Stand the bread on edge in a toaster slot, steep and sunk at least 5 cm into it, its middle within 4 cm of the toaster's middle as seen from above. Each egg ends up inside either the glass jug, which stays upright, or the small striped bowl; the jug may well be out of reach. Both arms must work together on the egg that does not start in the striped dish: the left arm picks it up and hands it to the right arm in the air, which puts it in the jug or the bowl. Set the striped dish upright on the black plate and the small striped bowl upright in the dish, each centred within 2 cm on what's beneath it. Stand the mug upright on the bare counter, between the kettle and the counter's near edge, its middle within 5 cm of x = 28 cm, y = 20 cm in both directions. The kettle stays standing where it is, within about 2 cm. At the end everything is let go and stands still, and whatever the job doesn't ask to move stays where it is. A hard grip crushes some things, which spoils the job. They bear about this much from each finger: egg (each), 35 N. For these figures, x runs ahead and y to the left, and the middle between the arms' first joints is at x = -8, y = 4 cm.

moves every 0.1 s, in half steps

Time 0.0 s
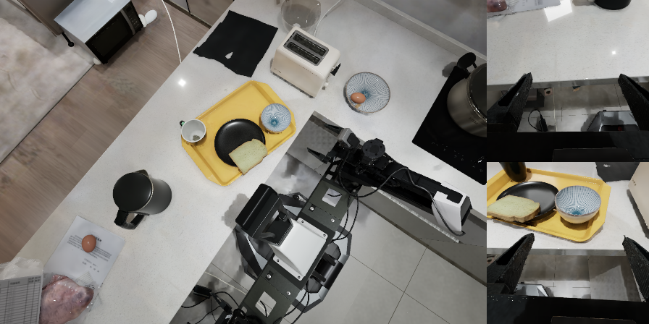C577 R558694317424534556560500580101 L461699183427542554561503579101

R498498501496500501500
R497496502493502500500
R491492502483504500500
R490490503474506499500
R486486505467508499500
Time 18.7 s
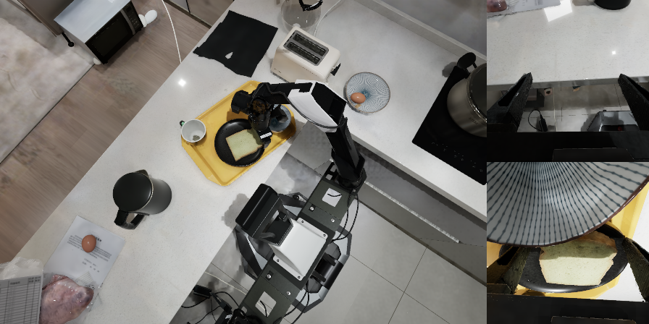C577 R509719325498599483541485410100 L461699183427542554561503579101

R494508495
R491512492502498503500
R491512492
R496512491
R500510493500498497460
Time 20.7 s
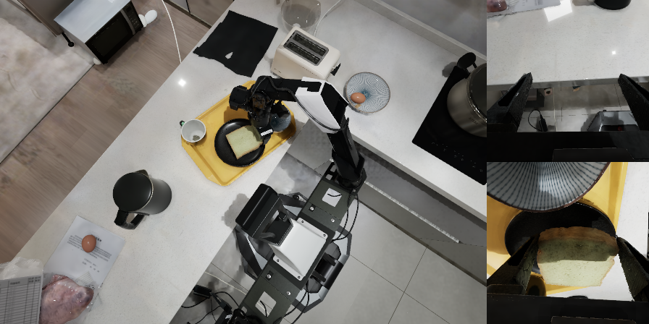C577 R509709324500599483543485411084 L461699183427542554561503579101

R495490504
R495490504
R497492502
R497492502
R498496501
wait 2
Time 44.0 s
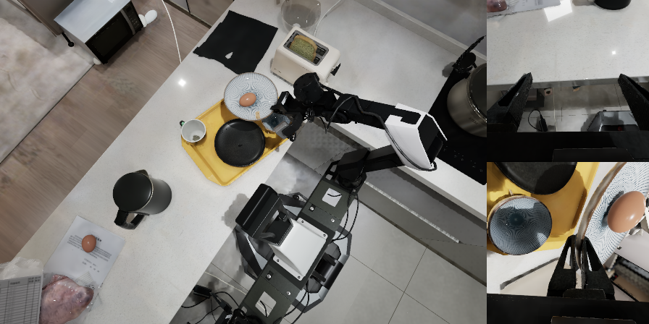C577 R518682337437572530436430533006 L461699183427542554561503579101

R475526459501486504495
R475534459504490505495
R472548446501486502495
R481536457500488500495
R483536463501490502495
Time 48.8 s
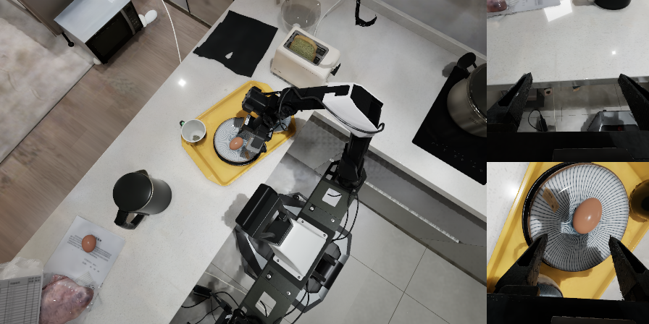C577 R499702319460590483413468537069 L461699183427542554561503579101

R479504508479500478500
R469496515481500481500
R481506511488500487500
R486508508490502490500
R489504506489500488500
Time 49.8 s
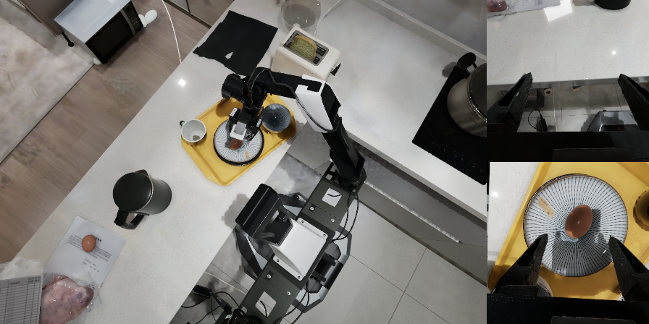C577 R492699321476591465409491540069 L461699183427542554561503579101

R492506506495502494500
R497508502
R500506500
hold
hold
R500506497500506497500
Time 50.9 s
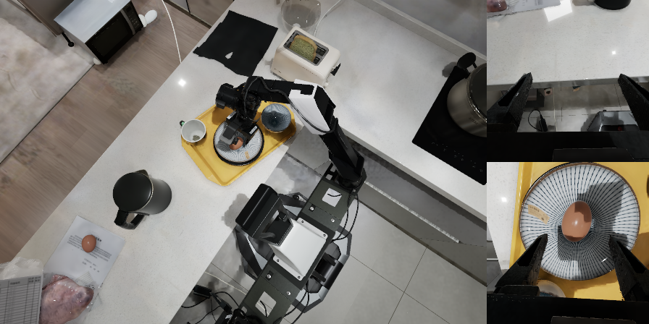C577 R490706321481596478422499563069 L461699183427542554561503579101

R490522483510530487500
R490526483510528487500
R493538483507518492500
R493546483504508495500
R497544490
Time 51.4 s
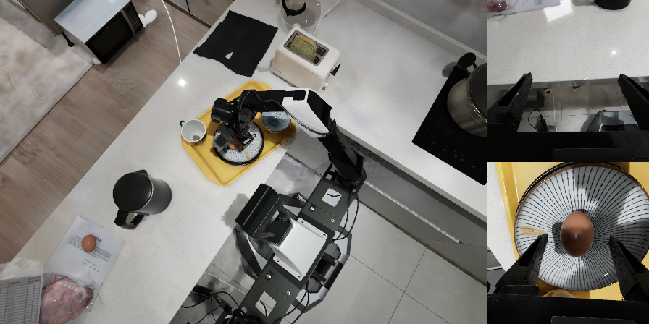C577 R488713318485598488435500576069 L461699183427542554561503579101

R497538492
R498528497
R499520496
R499510498500500500494
R500504500500500500494
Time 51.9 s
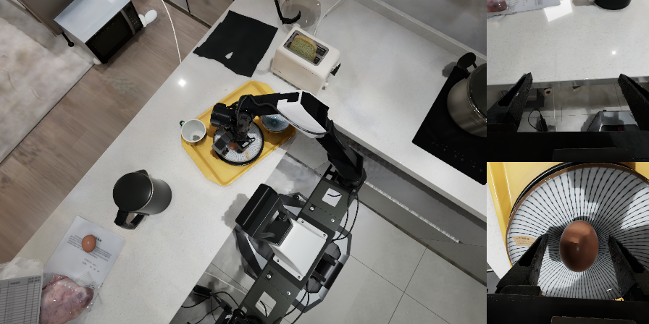C577 R488717317486598487435500576066 L461699183427542554561503579101

R500502500500500500488
R500500500500500500488
R499500498500500500488
R500502500500500500488
R500502500500500500488
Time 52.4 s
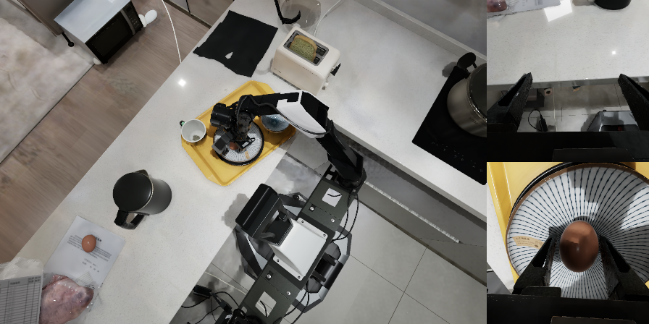C577 R488717317486598487435500576045 L461699183427542554561503579101

R500500500500500500488
R500500500500500500488
R500500500500500500488
R500500500500500500494
R500500500500500500494
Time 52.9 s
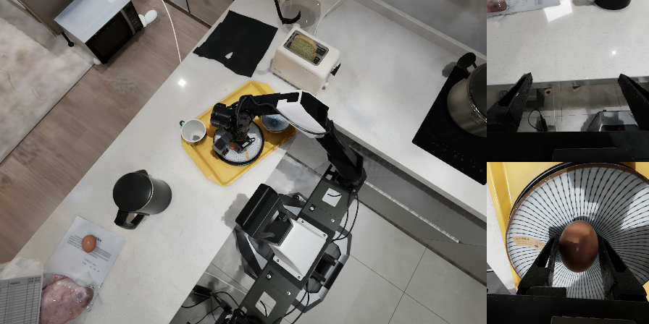C577 R488717317486598487435500576042 L461699183427542554561503579101

R500486500500500500494
R500470500500500500504
R500444500
R498426501
R496430501
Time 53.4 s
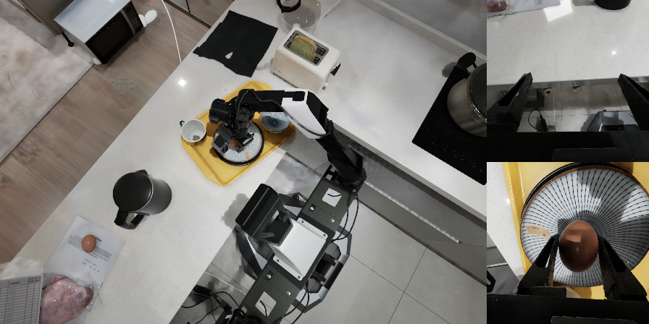C577 R489710317488598487435502576042 L461699183427542554561503579101

R496444501
R497472500
R497488500
hold
hold
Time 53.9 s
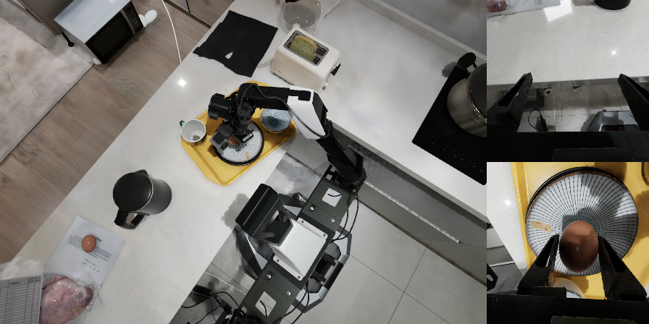C577 R488703318486598487435500576042 L461699183427542554561503579101

hold
hold
R511498504
R521500512
R543498528
R556492543
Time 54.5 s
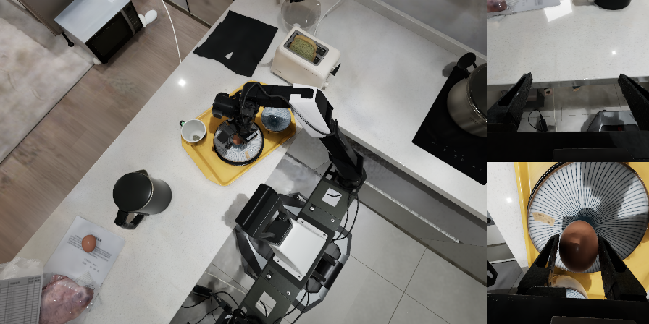C577 R493704320487598487434502575042 L461699183427542554561503579101

R547490537
R549488536
R557492540
R568494549
R544492532
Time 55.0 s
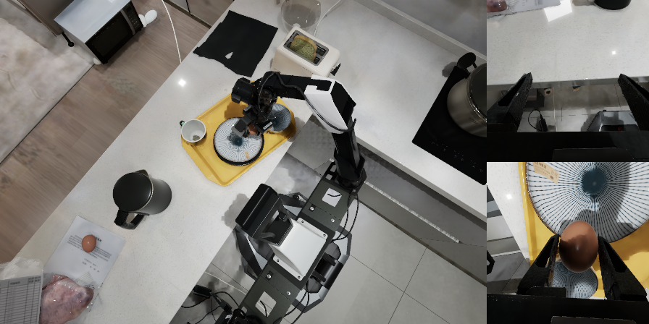C577 R506704329488598487434502575042 L461699183427542554561503579101

R544492532
R552494536
R567496547
R544494532
R544500532
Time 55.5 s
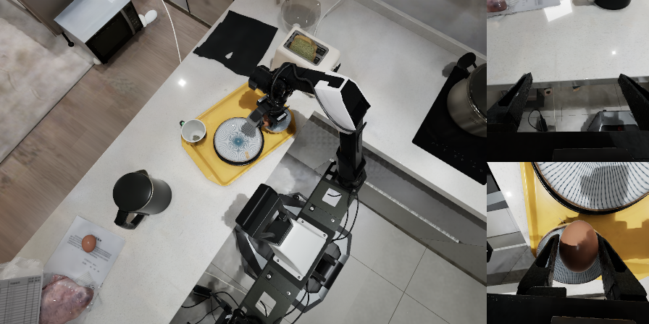C577 R517704336487598487434501575042 L461699183427542554561503579101

R552506536
R548508534
R532518523
R524532519
R520544513
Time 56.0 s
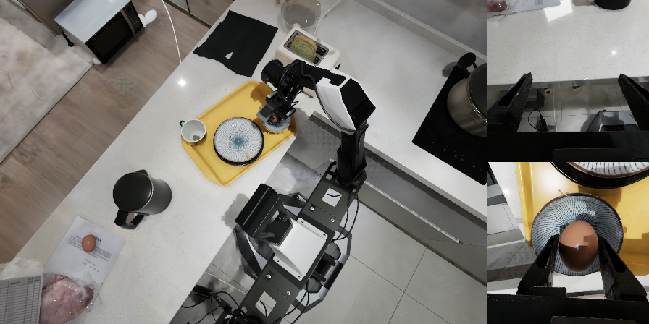C577 R525708342486598488435500576042 L461699183427542554561503579101

R509542506
R503536500
R502524499
R503520500
R503520500
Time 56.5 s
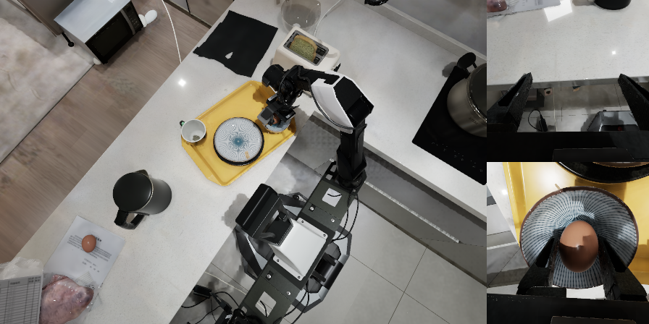C577 R526715343486598488435500576042 L461699183427542554561503579101

R502520499
R502518499
R500516500
R500516500
R500518500
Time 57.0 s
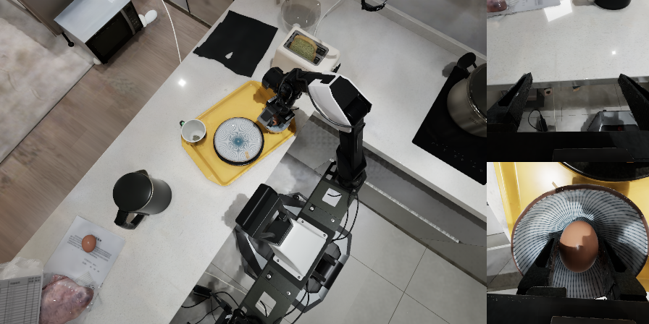C577 R526718343486598488435500576042 L461699183427542554561503579101

R499512498
R499506498500500500514
R500502500500500500511
R500502500500500500507
hold
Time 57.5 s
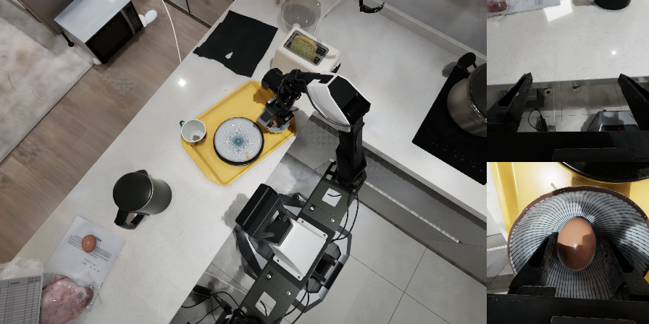C577 R526719343486598488435500576053 L461699183427542554561503579101

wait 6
R500492500
R500486500
R501470502
R502458503
R504440499502502503500
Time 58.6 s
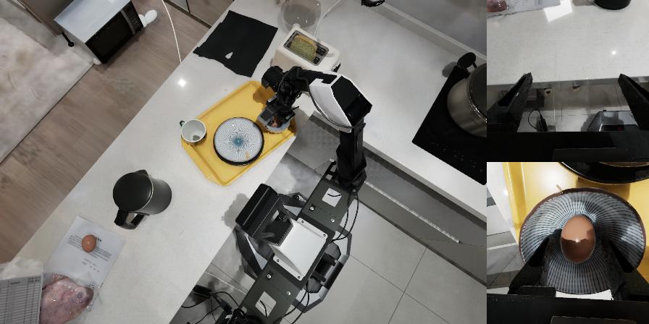C577 R526715342487598487435501576053 L461699183427542554561503579101

R508428497504502505500
R520426480507506512494
R528430467510508517494
R534452462509508516488
R526468471510506513488
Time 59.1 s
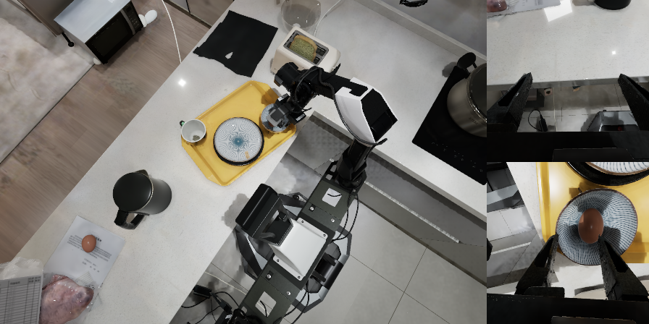C577 R531702337479597491438494578044 L461699183427542554561503579101

R521482477507506510488
R516488481506504508488
R514492485503502508489
R508492491502502506494
R508498494504504505500
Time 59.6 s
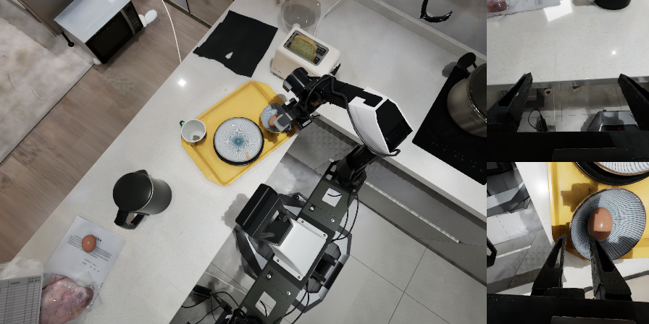C577 R534701332473596495441488580025 L461699183427542554561503579101

R508500491504502505500
R512502489502502503500
R508502491502502503500
R505500496
hold
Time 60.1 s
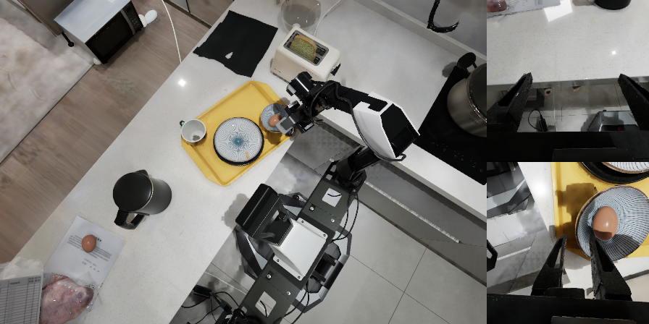C577 R536702330471596497443485581025 L461699183427542554561503579101

hold
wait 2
R498510501
R496524501
R493544500
R490558500
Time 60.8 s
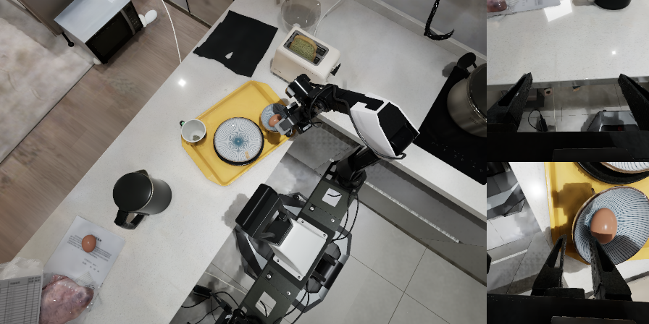C577 R535705331469595499444483581025 L461699183427542554561503579101

R493556498
R495548496
R496532498
R499522498
R500512497499500498475
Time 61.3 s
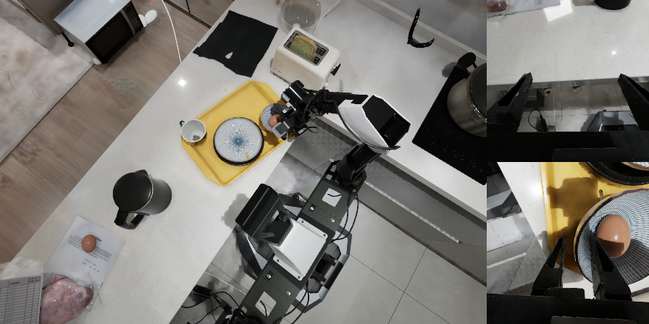C577 R533714332470595498443484581019 L461699183427542554561503579101

R500506497500500500475
R500502497500498500488
hold
hold
hold
R499490498
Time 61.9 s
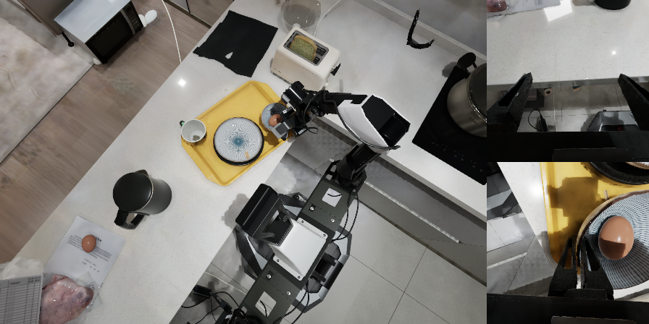C577 R534714331470595498443484581005 L461699183427542554561503579101

R499478498
R497460500
R494442505
R492442509504500505496
R493452508504500505496
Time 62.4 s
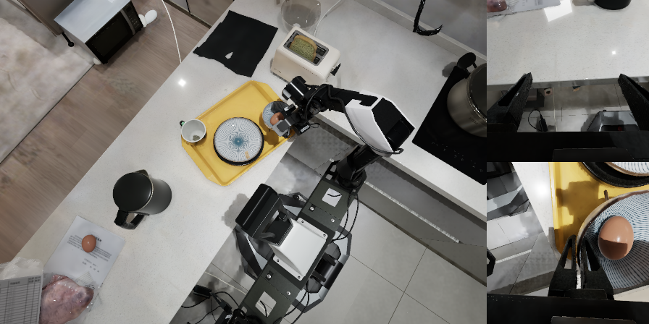C577 R534707330472596495443487581005 L461699183427542554561503579101

R495472506
R496486505
R496492505
R496494505
R496494505
R498494504
R497494502
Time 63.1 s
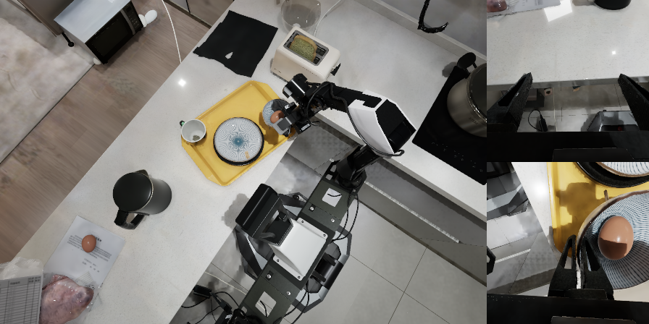C577 R534704331471596496443486581005 L461699183427542554561503579101

R497496502
hold
hold
hold
R488492497
R476486495
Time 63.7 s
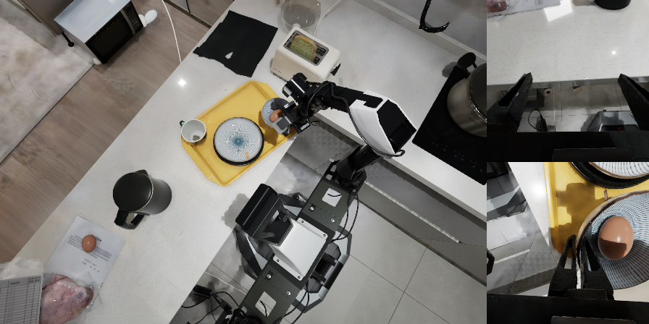C577 R532703331470595497443485581005 L461699183427542554561503579101

R455480483
R441478474
R444480474
R441486471
R438492466
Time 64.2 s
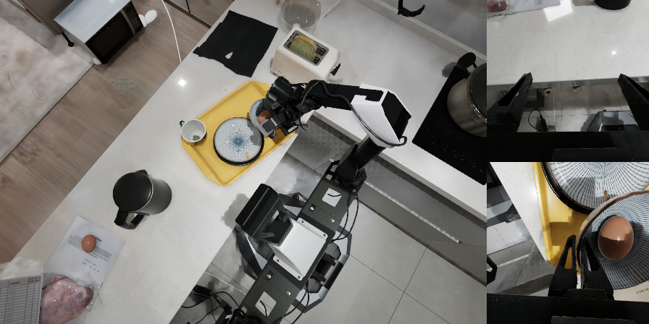C577 R520698327470595498445484582005 L461699183427542554561503579101

R430494459496496498496
R452498468496496498496
R452506466498496497496
R448512459
R436512450498496497496
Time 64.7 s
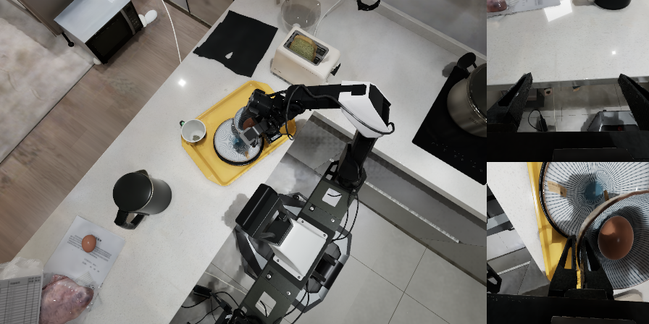C577 R506696319470595497445485582005 L461699183427542554561503579101

R458512464498494497496
R467522469498496497496
R473530473
R471530471
R479524478
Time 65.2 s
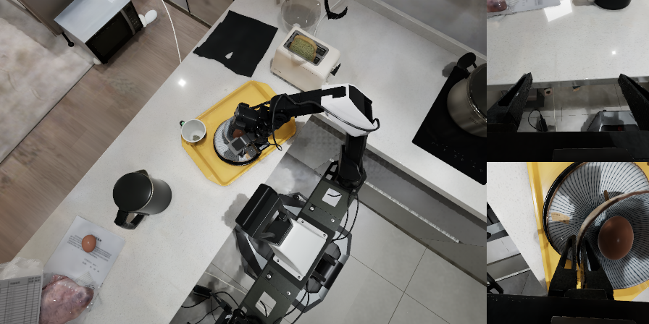C577 R499700313471596496444486581005 L461699183427542554561503579101

R489524486
R494526492
R498524494
R501522494
R499520496
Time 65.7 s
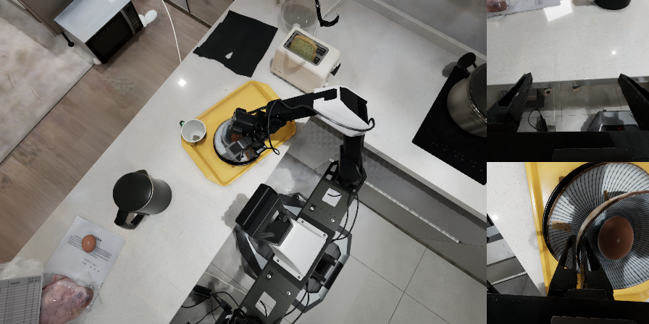C577 R497705311471596496443487581005 L461699183427542554561503579101

R499514496
R502514496
R502516496
R503516498
R502510499500498497518
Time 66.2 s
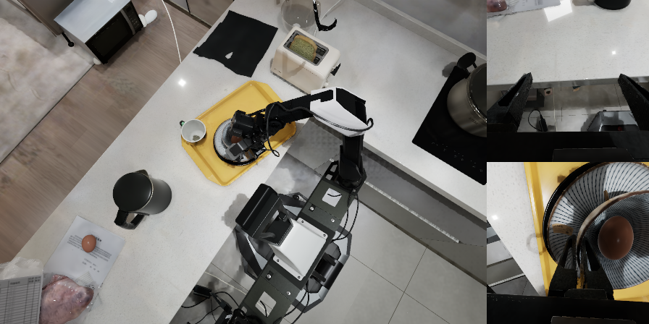C577 R497708311471596496443487581007 L461699183427542554561503579101

R502506499500500497518
R502504499500500497513
R506508498
R506508498
R506506498
R504504499
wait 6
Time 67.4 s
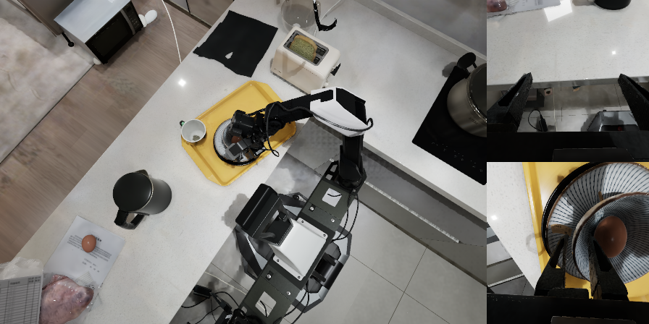C577 R496707311471596496443486581021 L461699183427542554561503579101

R500492500 L495488506497502500468
R500482500 L490476513497504500468
R500460500 L475452531493508498481
R500442500 L465432543490512497500
R498424501 L443422554489512496500
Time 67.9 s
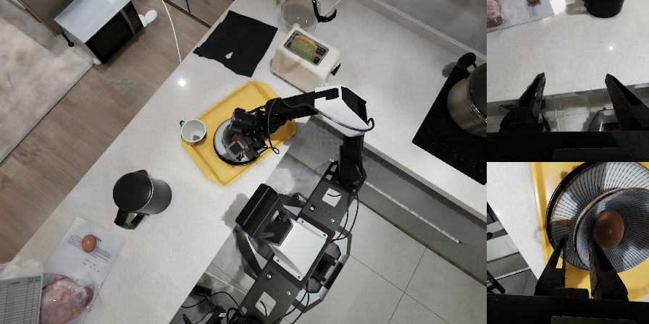C577 R498703311474596496442488581021 L458691188431545556565506575070

R496412501 L434422561488514494500
R494430499 L433442557490512493500
R493454498 L436456545492508496500
R497470500 L444468542494510495500
R497478500 L459476528495506496500
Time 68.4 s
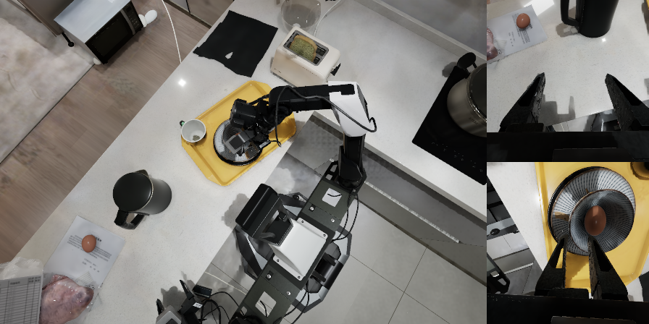C577 R498689311472596496443487581021 L443677201440552561574508567070

R496488498 L449484522493502498500
R496496498 L449484535496508498500
L435482540495508496500
L453488530498506497500
L450494527498506497500
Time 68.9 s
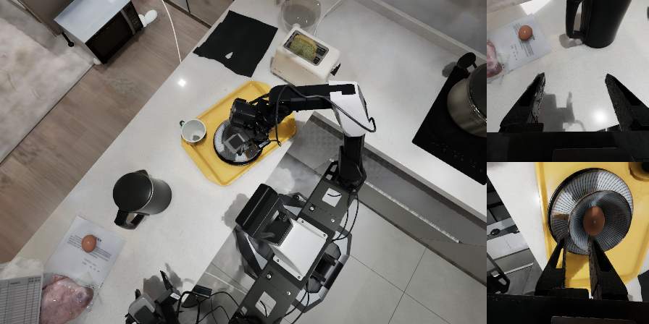C577 R498688311472596496443487581021 L431673209444555562578509562070

L443496530498508497500
L428498533495508496500
L447502522496506498500
L447506519498506497500
L439508522498506497500
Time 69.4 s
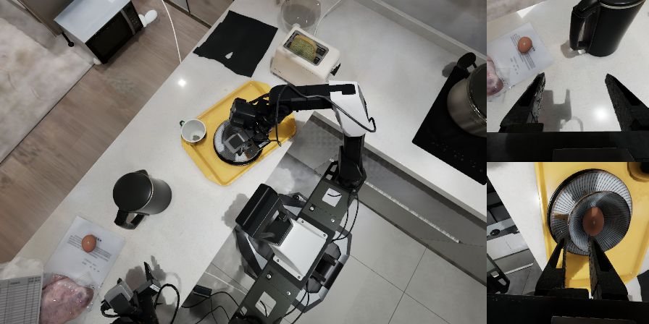C577 R498688311471596496443486581021 L418673215450558564582508556070

L425512526498506497500
L446514518498504497500
L447516512498504497500
L441518514500508497500
L426526517499508496500
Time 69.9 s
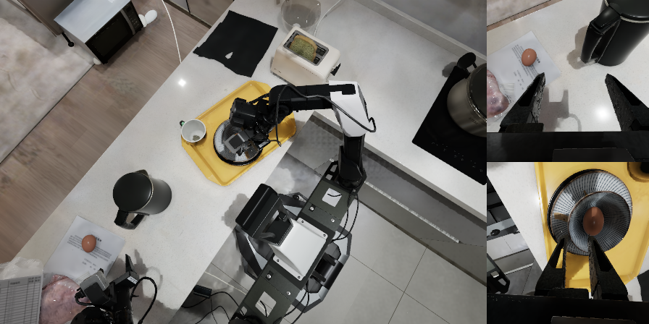C577 R498688311471596496443486581021 L405675220454559567585507552070

L444526509
L448526506498504497500
L443528507499506498500
L430536507500506497500
L448534504
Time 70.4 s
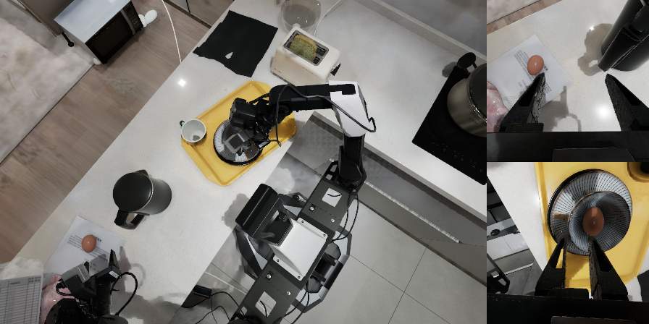C577 R498688311471596496443486581021 L390683222460561568588505547070

L450534500500504497500
L447536499502506499500
L435544496499506498500
L452540496
L455540493500504497500
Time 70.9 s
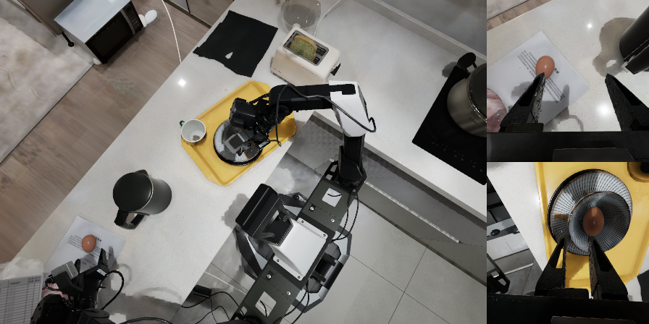C577 R498688311471596496443486581021 L378692222464562570590503543070

L453542490503506498500
L442552486
L456548488500502497500
L467538489
L470530490502504499500
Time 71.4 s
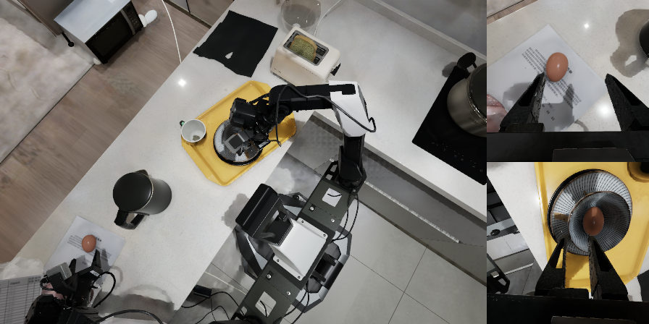C577 R498688311471596496443486581021 L368701220468561572592501540070

L473528490
L476530491502502499500
L481526491
L484518492
L486512495500502500500
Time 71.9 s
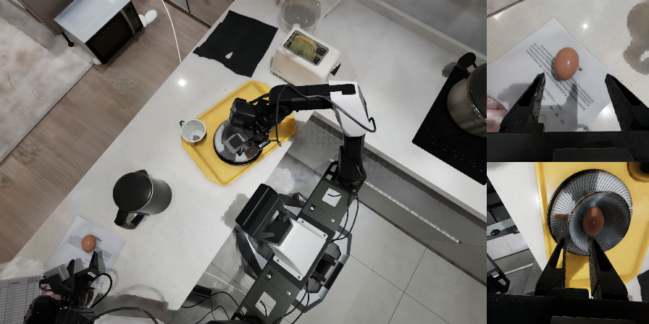C577 R498688311471596496443486581021 L364707219469561573592500538070

L489510496
L488512494
L490514493
L491512494500502500500
L495506496
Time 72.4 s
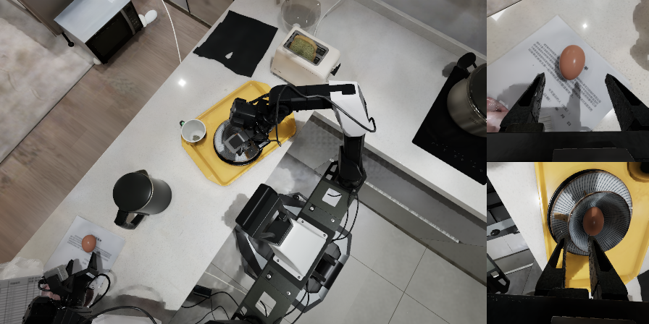C577 R498688311471596496443486581021 L362709218470561574593500537070

L498502497
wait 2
L496508505
L494514512
L490530527
L486538538
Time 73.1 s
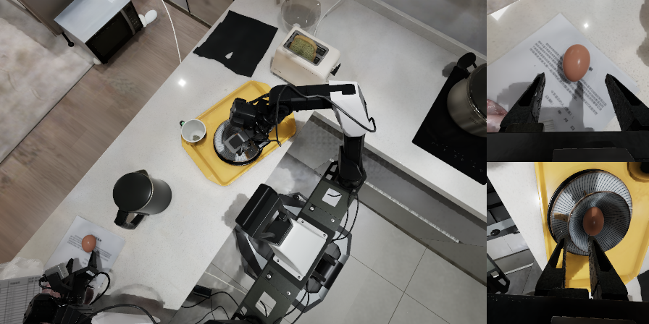C577 R498688311471596496443486581021 L360712220470561573593501538070

L489542543
L489542538
L490532530
L492524523
L493514515
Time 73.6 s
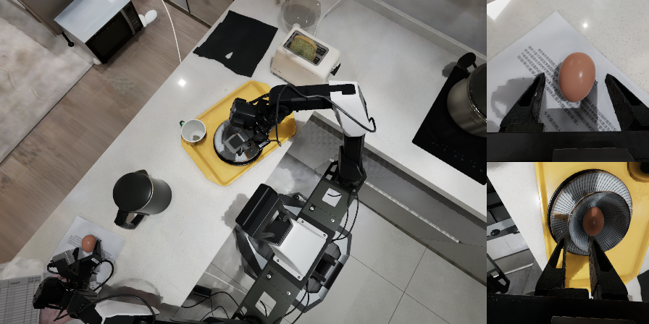C577 R498688311471596496443486581021 L358720226470561574593500537070

L496510511
L498506507500500500494
L499502506500500500494
L500500503500500500488
L500502503500500500488
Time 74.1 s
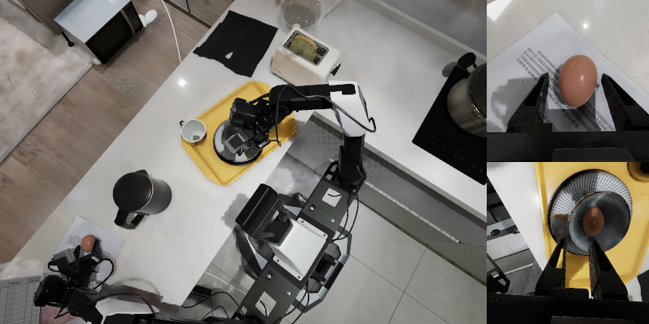C577 R498688311471596496443486581021 L357721227470561574593501537059

L500502503500500500488
L500502503500500500488
L500500500500500500488
L500500500500500500488
L499500498500500500488
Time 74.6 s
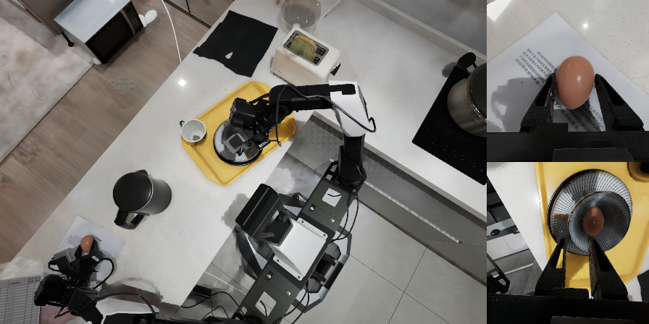C577 R498688311471596496443486581021 L357721228470561574593501537045

L499500498500500500494
L500500500500500500494
L502482493500500500494
L504464489500500500504
L508440484
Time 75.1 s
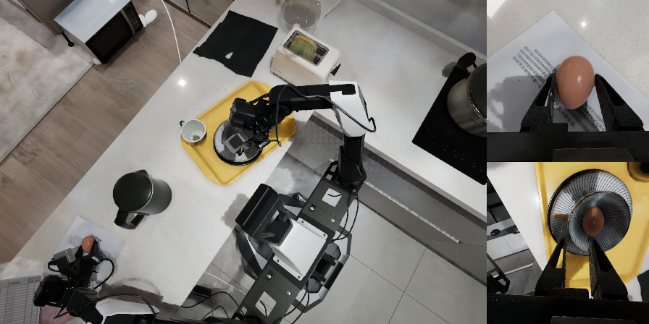C577 R498688311471596496443486581021 L358721227472562573593498537045

L504416482
L501416482
L501430484
L501462492
L499484496
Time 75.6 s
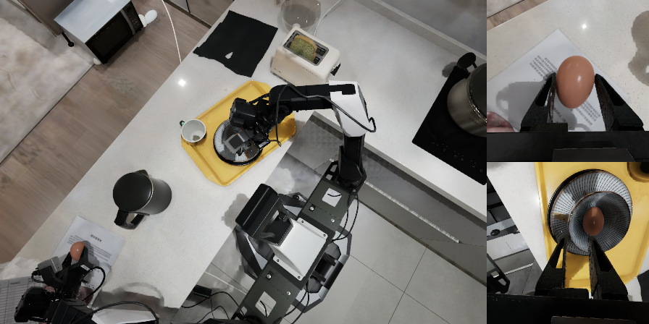C577 R498688311471596496443486581021 L359706224471561574593499537045

L502494499
L502494499
L500494500
L500494500
L502496499
L500496500
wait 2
